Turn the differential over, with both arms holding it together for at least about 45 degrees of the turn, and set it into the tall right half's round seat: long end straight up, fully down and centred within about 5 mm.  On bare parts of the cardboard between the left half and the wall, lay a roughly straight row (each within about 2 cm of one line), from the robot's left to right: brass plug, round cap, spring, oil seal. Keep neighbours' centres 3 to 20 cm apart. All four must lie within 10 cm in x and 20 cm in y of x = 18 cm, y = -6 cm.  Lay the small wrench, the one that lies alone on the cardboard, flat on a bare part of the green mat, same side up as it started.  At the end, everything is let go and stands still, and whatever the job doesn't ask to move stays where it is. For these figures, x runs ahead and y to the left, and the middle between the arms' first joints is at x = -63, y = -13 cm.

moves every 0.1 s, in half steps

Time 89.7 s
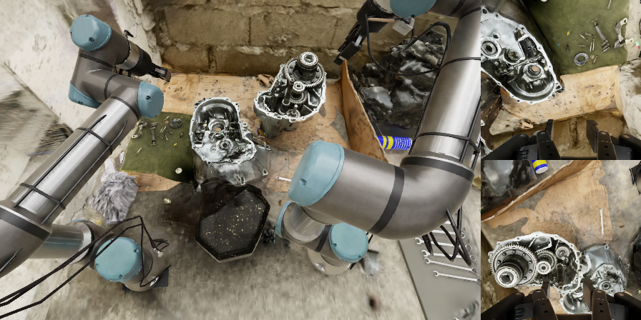C561 R571630406473596512457499410048 L433655416521585548408500540046

R502482478499504489483
R501490488499502496483
R500494494501502498491
R499494496
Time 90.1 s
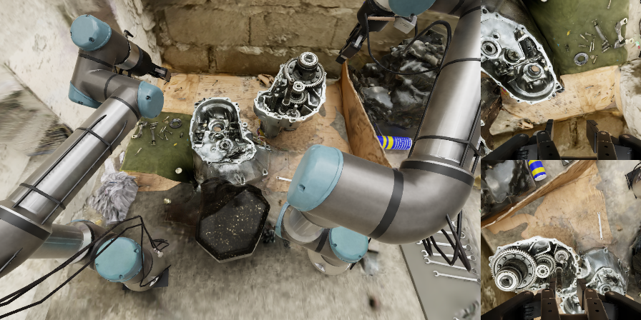C561 R571629404476596512456500410031 L433655416521585548408500540046

R499496498
hold
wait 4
L504512491498500501500
L512542464491502502500
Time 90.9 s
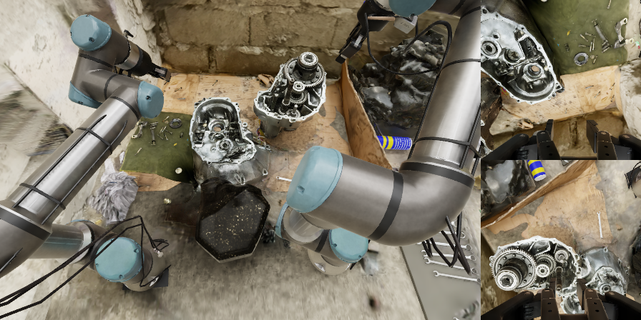C561 R571628404476596512456500410031 L434656416521585548409500540046

L523590419482506506500
L531646365473512509500
L530698314463516513500
L523668341470514511500
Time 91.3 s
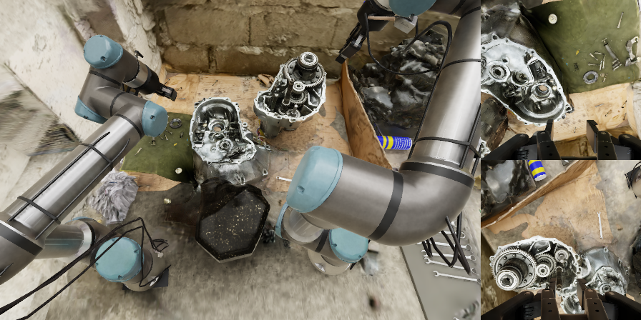C561 R571628404476596512456501410031 L437670403520590538410501544046

L511698308465514516500
L505646355474510512500
L492680318469514517500
L472708288466516520500
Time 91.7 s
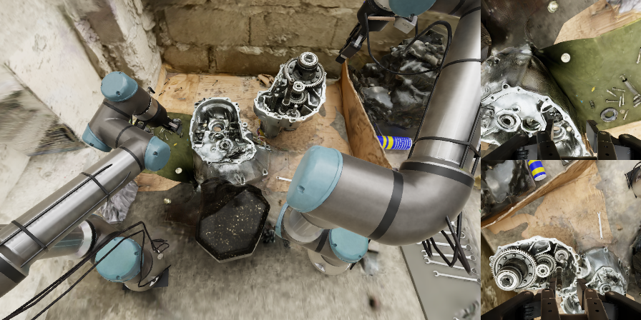C561 R571628404476596512456500410031 L438688385517595527412502548046

L472674323471514517500
L452694302468514521500
L459640355477510517500
L445654339474512520500
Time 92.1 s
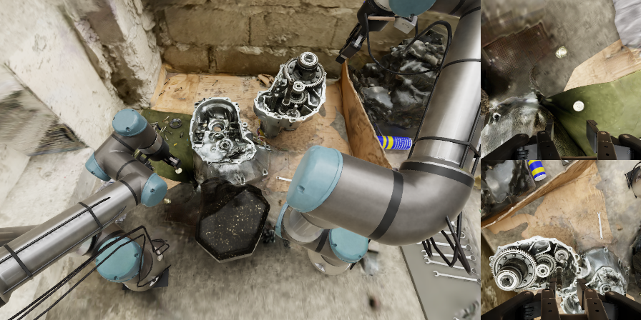C561 R571628404476596512456500410031 L434713360510599512415502553046

L433656338476512521500
L427652343476512521500
L435626369481510518500
L451588411486508513500
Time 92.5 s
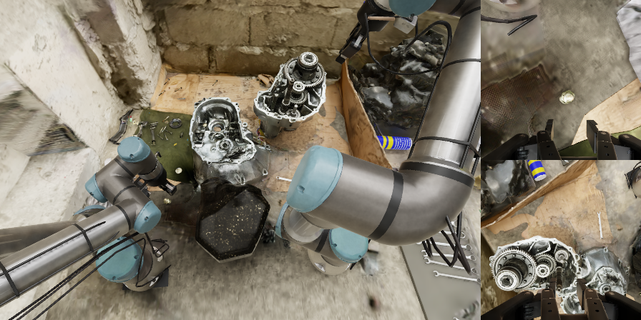C561 R571628404476596512456500410031 L427730342503600502418501557046

L469554446492504508500
L482528473497502505500
L491514487
L496508493
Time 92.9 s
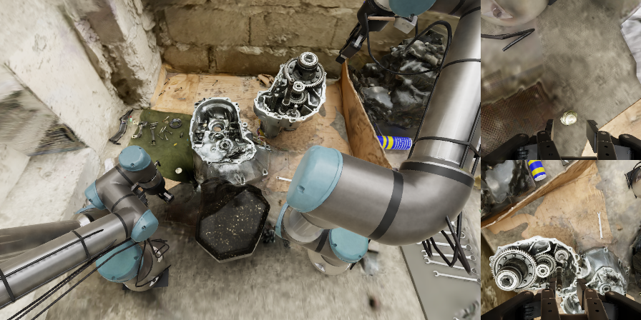C561 R571628404476596512456500410031 L424735338500600500419500558046

L497504497
L497502497
hold
hold
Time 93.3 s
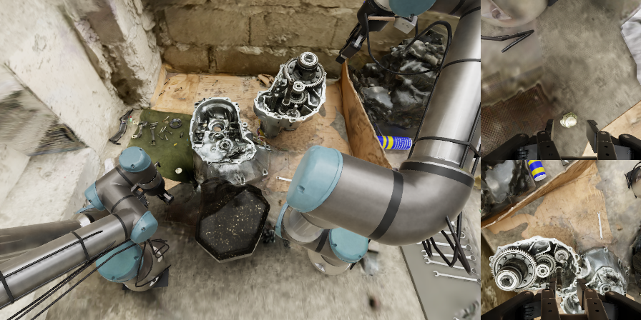C561 R571628404476596512456500410031 L424735337500600500419500558046

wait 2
L502510501
L502520501
L502530501
L500538500
